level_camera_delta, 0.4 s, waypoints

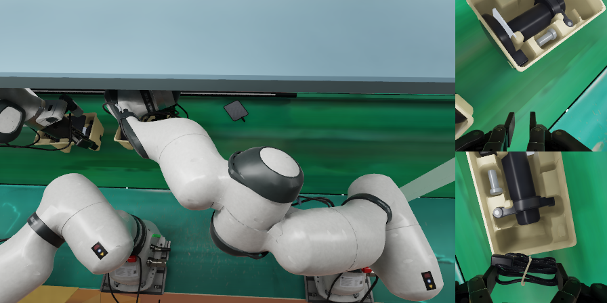R -238 771 515, -3 100 0, 33 1 94, 73. L -513 787 438, 35 94 -1, 69 -27 -67, 23. Camera 931, -2 89 46, 100 3 0

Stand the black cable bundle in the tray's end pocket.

R469504506501474496460 L500500500500500500501
